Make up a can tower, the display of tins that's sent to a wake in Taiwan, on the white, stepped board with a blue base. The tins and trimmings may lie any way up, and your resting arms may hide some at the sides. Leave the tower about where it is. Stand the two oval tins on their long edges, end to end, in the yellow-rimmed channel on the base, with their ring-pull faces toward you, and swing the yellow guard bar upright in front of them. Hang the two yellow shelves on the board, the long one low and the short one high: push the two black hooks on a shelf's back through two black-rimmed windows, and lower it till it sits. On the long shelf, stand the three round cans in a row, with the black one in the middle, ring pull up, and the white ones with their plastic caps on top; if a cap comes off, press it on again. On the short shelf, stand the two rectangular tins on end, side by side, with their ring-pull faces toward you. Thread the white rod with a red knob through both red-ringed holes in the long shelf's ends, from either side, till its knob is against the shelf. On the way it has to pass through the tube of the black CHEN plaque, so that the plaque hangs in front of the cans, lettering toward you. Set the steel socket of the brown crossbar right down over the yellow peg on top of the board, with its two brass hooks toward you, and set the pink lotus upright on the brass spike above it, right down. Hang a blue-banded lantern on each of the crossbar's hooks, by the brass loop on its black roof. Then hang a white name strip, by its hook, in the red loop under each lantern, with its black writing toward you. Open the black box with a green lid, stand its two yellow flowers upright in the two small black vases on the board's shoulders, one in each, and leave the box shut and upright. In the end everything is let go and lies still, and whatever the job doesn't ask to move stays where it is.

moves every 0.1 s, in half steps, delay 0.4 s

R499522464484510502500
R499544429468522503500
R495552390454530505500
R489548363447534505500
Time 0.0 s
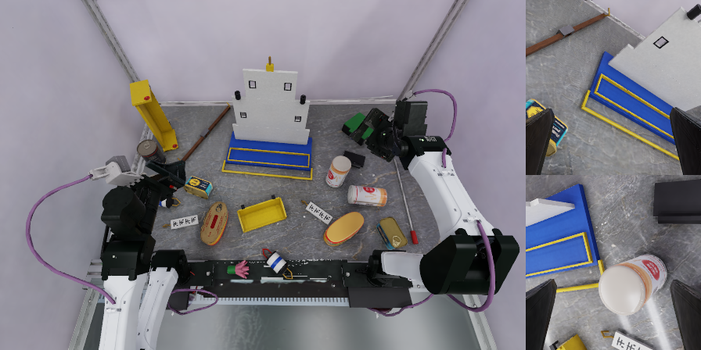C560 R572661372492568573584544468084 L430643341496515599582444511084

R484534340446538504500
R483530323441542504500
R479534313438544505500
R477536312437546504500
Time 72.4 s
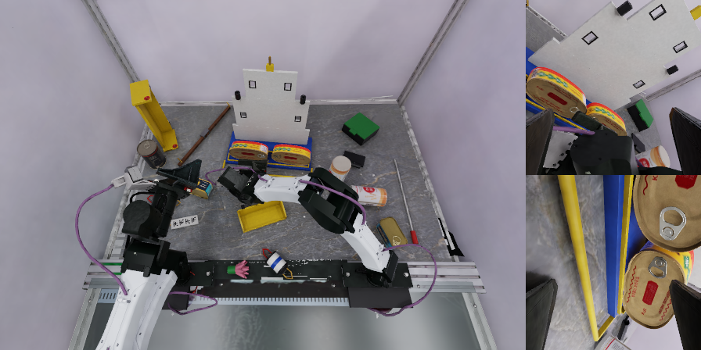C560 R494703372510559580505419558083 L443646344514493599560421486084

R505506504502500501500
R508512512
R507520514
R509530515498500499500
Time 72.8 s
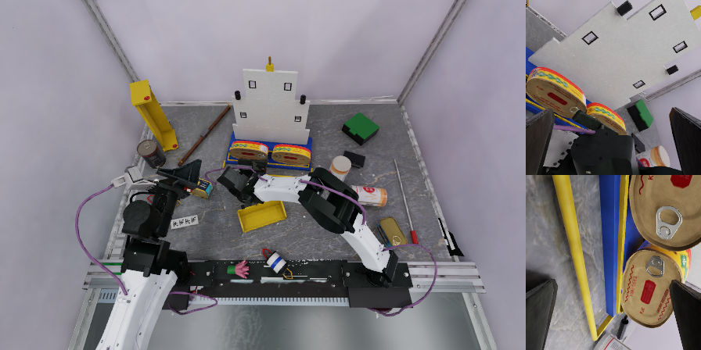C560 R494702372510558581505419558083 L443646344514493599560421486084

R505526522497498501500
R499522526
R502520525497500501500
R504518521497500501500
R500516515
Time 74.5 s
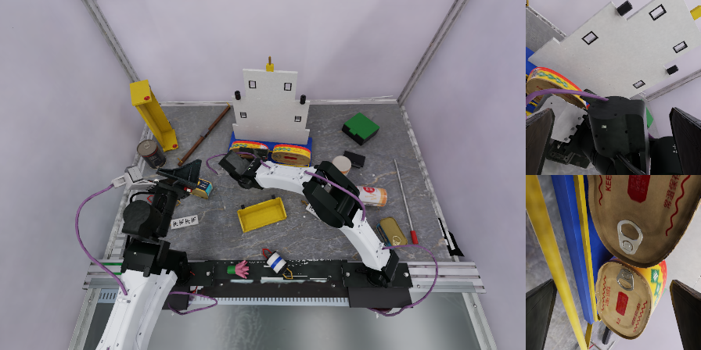C560 R495697381511563577505423563083 L443646344514493599560421486084

R500514544489498504500
R501518527490498502500
R503516519490498502500
R498502499497500503500
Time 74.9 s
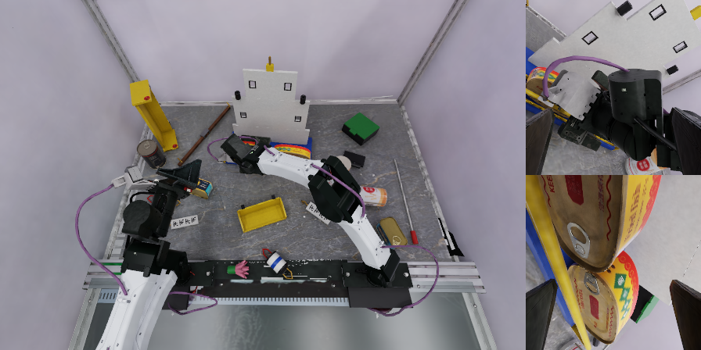C560 R496693388510568573507427568083 L443646344514493599560421486084

R495490482502500505500
R495490482
R498492486
R497488488502500505500
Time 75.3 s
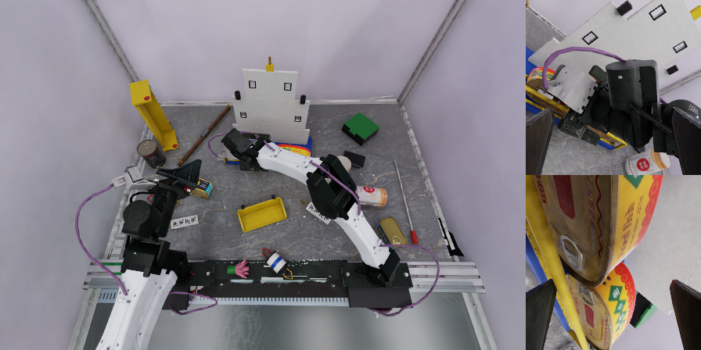C560 R496694390510571569507430571084 L443646344514493599560421486084

R493484490501500507500
R493484490501500507500
R494484489501500507500
R493486490501500507500
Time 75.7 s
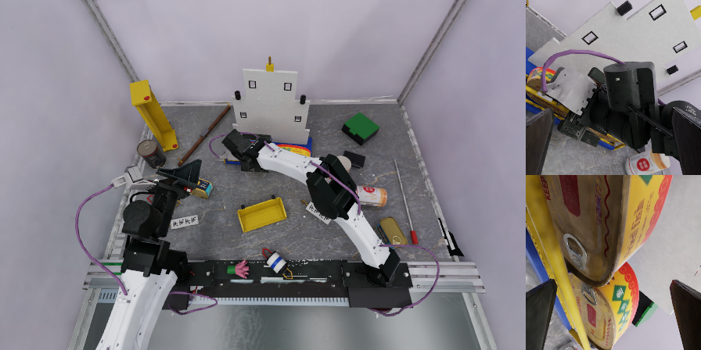C560 R497695389512571569506430571084 L443646344514493599560421486084

R493488492502500505500
R493494497
R498504499
R500504500
R502504501
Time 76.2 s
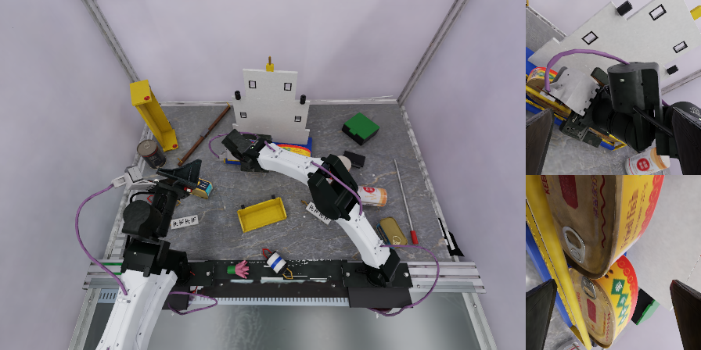C560 R497693388511571570507429570084 L443646344514493599560421486084

hold
hold
R500488485500502504500 L497504507496500518460
R500472471500504511500 L492508514494500537460
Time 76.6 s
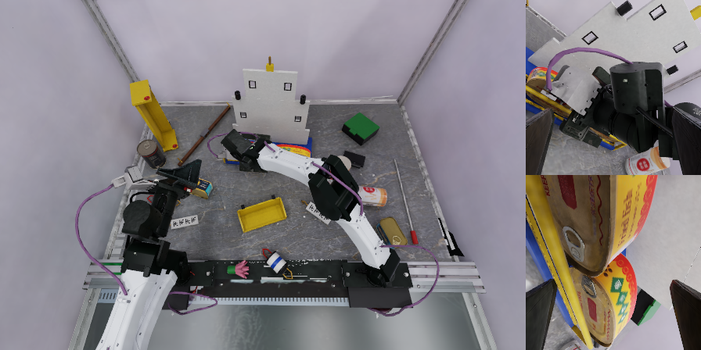C560 R496693388510570570508429570084 L443646344514493599560421486084

R484458467502504534500 L480510524489496554460
R464444468505504557500 L473510530487494564478
R471440472507508571500 L460512535482488573483
R480440476509512578500 L447516540479482581494
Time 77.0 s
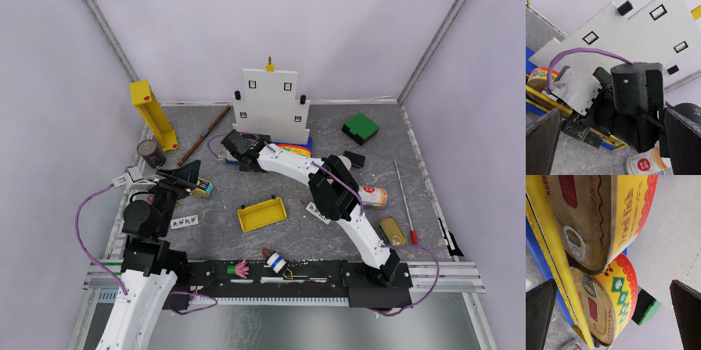C560 R497693387510571570509429570084 L443646345514494599561422487059

R494444475509514578500 L445514539478482582500
R503446475509514578500 L448514538478484584500
R509444475508514580500 L449510536476486583500
R516442479508514580500 L449506534478486584500
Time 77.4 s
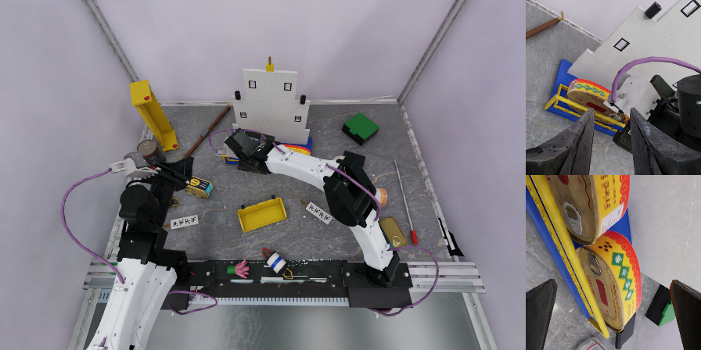C560 R496685382498569572527431567084 L439645350509503600580440494024

R526440481509514583500 L452502533478486584500
R529438480509514583500 L456502530478488582500
R534442478509512583500 L457490533481486581500
R536440479509512583500 L457478538485486581500
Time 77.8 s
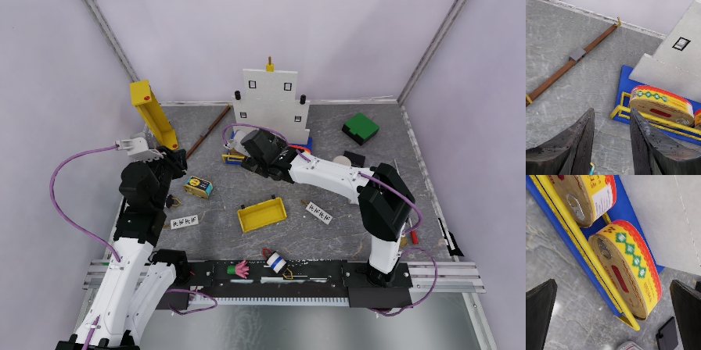C560 R499676374480562576553442562084 L431646358498514599596473506024

R543444478510510581500 L457476538485486581500
R547444477510510581500 L459470538488486580500
R550446476508510580500 L458468540488486580500
R553446475509508578500 L460468541487486578500
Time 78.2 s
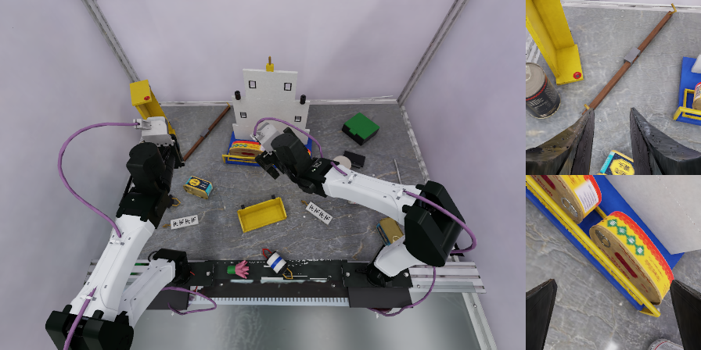C560 R508668368467549581576463554084 L426646364486522596599510512024

R553448475507508578500 L460466541487486578500
R558452473507506578500 L460462541489486578500
R558454473506506575500 L457460542489486578500
R559458472506506575500 L456460544489484578500
